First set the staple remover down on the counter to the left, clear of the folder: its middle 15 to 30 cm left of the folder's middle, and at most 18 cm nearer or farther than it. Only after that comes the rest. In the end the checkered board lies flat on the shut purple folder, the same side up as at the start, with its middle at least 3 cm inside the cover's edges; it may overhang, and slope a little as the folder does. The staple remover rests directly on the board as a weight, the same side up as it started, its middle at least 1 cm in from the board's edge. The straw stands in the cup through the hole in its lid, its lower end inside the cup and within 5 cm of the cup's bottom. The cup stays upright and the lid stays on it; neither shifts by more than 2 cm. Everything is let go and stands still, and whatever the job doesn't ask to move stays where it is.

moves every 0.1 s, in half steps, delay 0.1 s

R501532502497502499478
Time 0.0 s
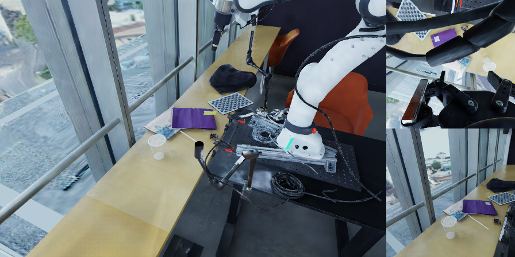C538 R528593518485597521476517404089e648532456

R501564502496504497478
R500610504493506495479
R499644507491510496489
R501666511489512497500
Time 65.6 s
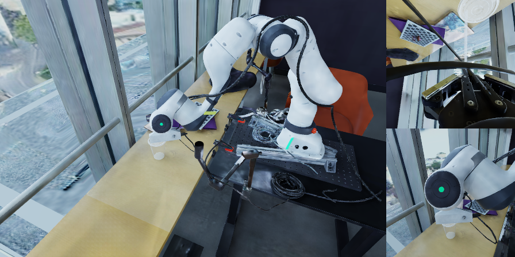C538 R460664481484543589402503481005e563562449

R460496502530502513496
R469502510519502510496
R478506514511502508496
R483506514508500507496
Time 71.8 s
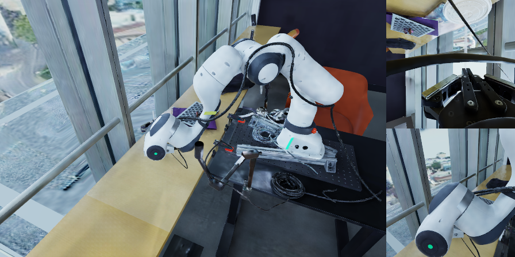C538 R454673482483529594402501482005e555578443

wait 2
R500526500
R500552500
R500574500
R497588499
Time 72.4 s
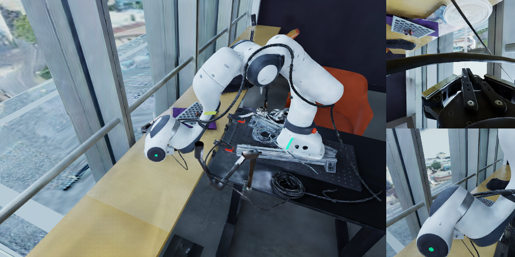C538 R454677482483529594402501483005e554581443

R496592500
R493592499
R491588500
R488582500
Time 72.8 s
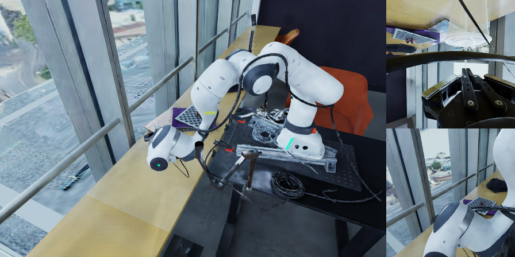C538 R456691482484529594402501483005e551589442

R487556501
R487532501
R487512501
R487502501
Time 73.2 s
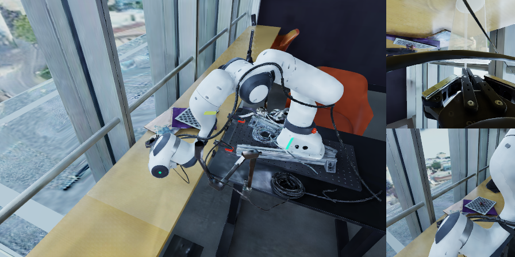C538 R455698482484529594402501483005e550595442

R489498501
R492500502
R494502501
R495502503
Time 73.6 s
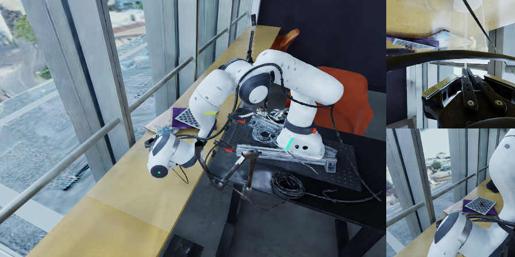C538 R455697481484529594401500483005e550596442

R495502503
R495502503
R495502503
R494502501
R496502500
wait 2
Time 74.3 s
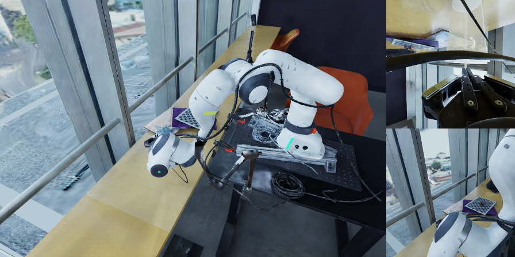C538 R454698482483530594402500482005e550596442

hold
R499500498500498500536
R502500499500500500536
R502498499500500500534
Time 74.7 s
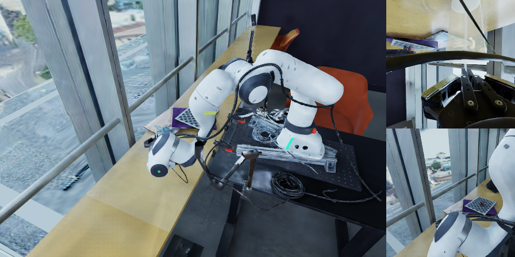C538 R454698482483530594402500482015e550596442

R503498498500500500525
R503498498500500500517
R503498498500500500508
R503498498
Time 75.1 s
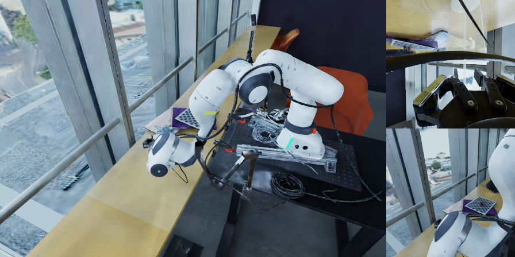C538 R454698482482530594402500482041e550596442

R503498498
R503498498
R505498497
R505500497
R506500499
R505500502
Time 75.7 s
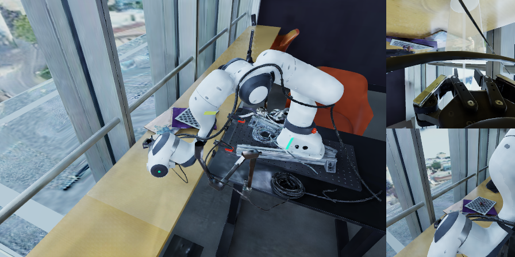C538 R453698482482530594402500481040e550595441

R509486483
R513470465
R516446454
R518424451
R522396462
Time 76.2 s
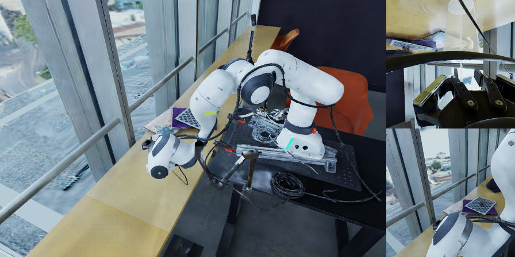C538 R453694476480531593402498480040e551593439

R527378474502504495500
R530378483503504494500
R534386490502504492500
R533422498502504492500
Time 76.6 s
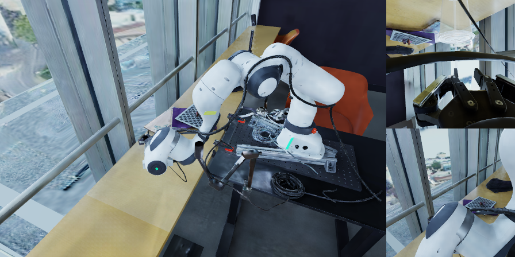C538 R452679471480530593402497480040e554585438

R533454502502504492500
R532476505503504494500
R529486507503504494500
R525488504503504494500
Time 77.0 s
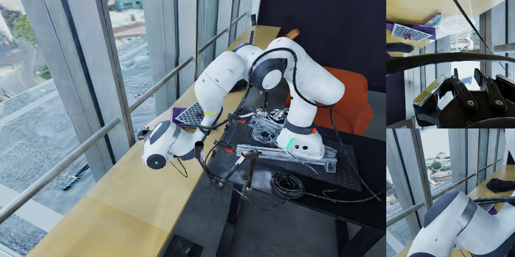C538 R453675471481531593402498480040e555580438

R523486503503504496500
R522484502
R522484502
R522484502
R522484502
R519484501
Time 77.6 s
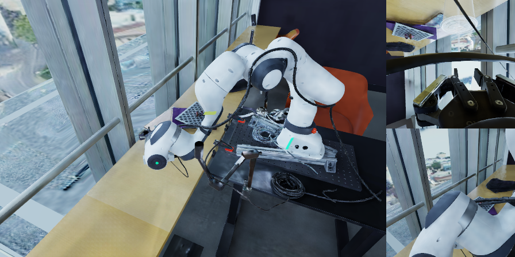C538 R454674471481530594402499481040e556580438

R513488499
R508494498
R504498500
hold
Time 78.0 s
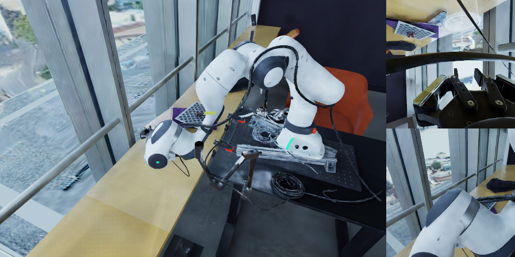C538 R456673471482530594402499482040e556579438

hold
hold
hold
hold
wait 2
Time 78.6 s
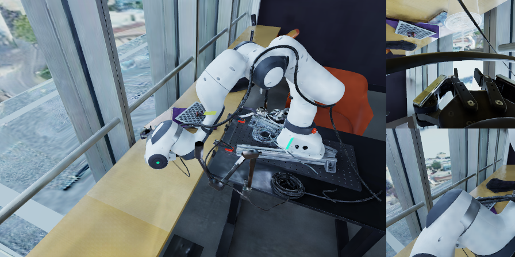C538 R456673471483530594402500482040e556578438

hold
hold
hold
hold
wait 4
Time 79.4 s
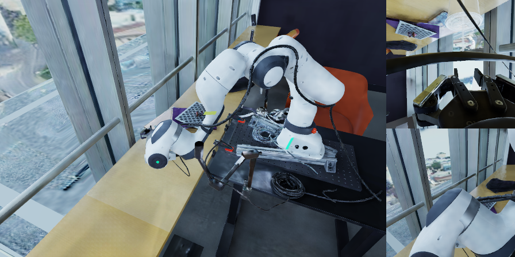C538 R456673471483530594402500482040e556578438

hold
hold
hold
hold
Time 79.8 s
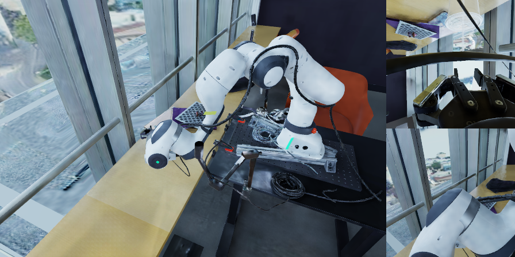C538 R456673471483530594402500482040e556578438

done
